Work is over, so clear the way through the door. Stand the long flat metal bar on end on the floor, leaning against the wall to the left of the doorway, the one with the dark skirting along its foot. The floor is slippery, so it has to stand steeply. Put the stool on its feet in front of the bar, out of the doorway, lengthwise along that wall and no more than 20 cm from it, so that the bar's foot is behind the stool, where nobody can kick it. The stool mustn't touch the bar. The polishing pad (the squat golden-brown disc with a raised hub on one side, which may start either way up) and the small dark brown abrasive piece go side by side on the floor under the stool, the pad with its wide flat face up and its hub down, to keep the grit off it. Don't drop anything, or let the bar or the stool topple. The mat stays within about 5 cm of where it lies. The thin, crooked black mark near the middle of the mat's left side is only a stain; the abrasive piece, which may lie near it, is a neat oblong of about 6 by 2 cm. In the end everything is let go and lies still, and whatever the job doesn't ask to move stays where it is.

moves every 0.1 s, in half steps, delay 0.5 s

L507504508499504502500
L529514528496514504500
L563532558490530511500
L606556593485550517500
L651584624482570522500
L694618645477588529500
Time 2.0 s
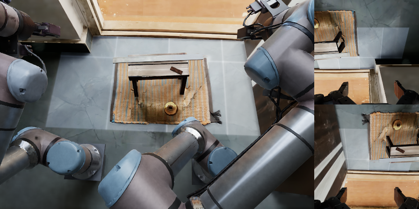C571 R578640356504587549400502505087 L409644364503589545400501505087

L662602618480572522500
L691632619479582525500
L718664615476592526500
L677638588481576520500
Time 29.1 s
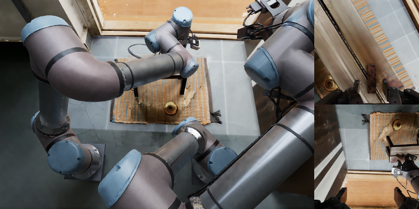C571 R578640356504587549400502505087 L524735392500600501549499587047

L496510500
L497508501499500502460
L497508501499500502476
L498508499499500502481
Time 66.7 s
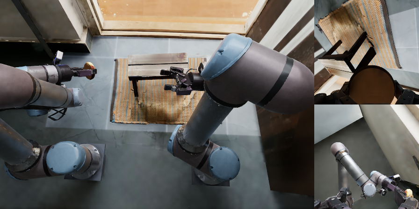C571 R503686343404474496485542589087 L422726375566562542425555536082

hold
hold
hold
L494504508498496499490
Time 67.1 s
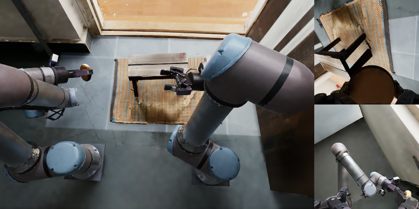C571 R503686343404474496485542589087 L418728374564564543424559527082

L479516525491490500490
L455536547479476501490
L422562571465462503490
L389586594451446505490
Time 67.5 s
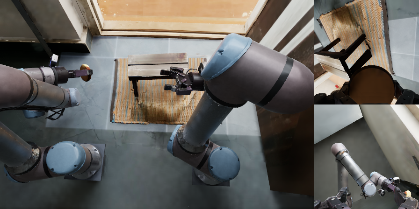C571 R503686343404474496485542589087 L418728374564564542424559526082

L354608611439430506490
L322626620429416507490
L294638619422404508490
L335610590438424507490
L320614580437418509490
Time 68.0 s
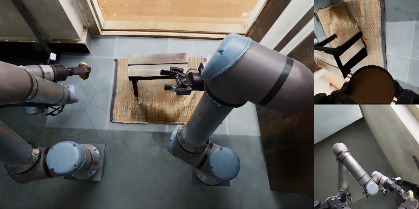C571 R503686343404474496485542589087 L413732379560567543422560515082

L305618569437412511490
L280626561433400514490
L322600544447420512490
L315600531447416516490
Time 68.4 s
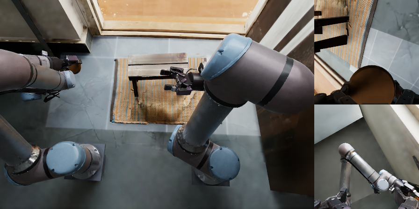C571 R503686343404474496485542589087 L393746393544580539422556473082

L314596519449418517490
L305594511449414522490
L308588501451416523490
L325578494458422522490
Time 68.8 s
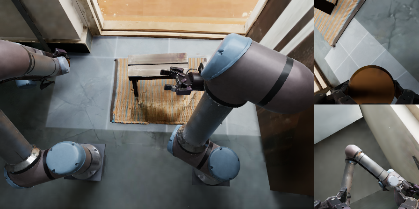C571 R503686343404474496485542589087 L370759402528591530437541434082

L354564488465436521490
L392546489475452514490
L429532490484470510490
L459520493490482506490
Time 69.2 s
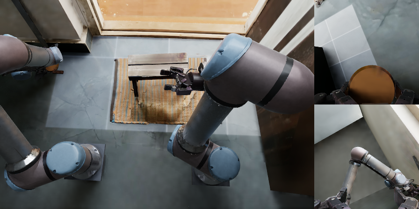C571 R503686343404474496485542589087 L348770406513598516463520409082

L480512495495490502490
L490508497
L496506498
L499506497
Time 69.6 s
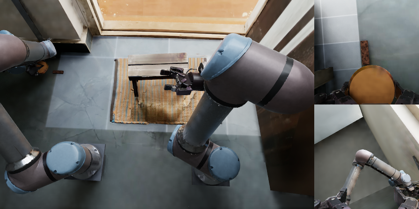C571 R503686343404474496485542589087 L329778405502600503489503401082

L501506498
L501506498
L503506499
L503504499
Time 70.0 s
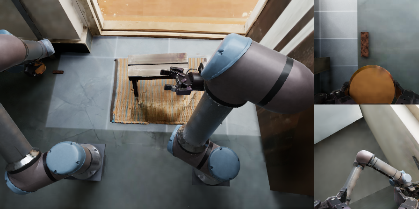C571 R503686343404474496485542589087 L326779404500600500494500400082

L503504499
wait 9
L499518506
L500554518
L499572524
L499562524
L498544517
L499526511
L499512506
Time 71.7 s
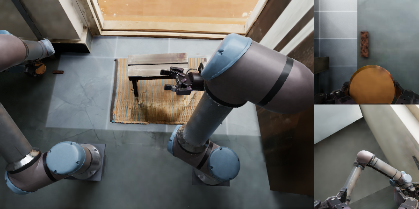C571 R503686343404474496485542589087 L326781404501600500495500400082

L498504504
hold
hold
L500496500
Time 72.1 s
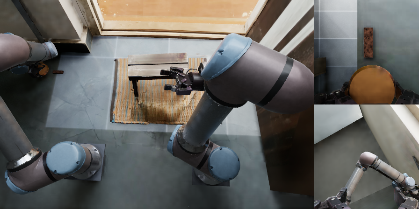C571 R503686343404474496485542589087 L326788407501600500495500400082

L500496500
L500496500
L500496500
L500496500
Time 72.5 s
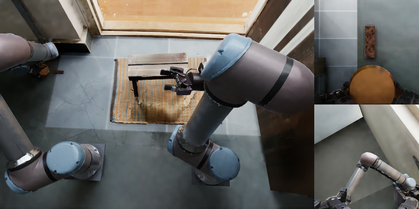C571 R503686343404474496485542589087 L326790407501600500495500400082

L500496500
L500496500
L500496500500500500514
L501498498500500500505
L501498498500500500505
L501500498499500502505
L501490498499500502505
L501478498
L501468498
L501460498
